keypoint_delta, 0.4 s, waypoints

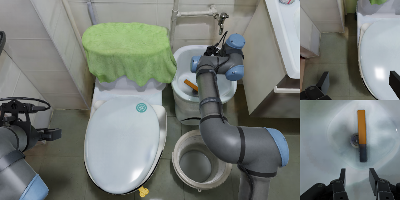R 331 1067 706, -12 99 6, 69 4 72, 38. L -341 706 265, -2 88 48, 100 3 -1, 87. Camera 1523, 0 88 47, 100 0 0

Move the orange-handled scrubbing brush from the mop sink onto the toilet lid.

R500670544508497471510503481
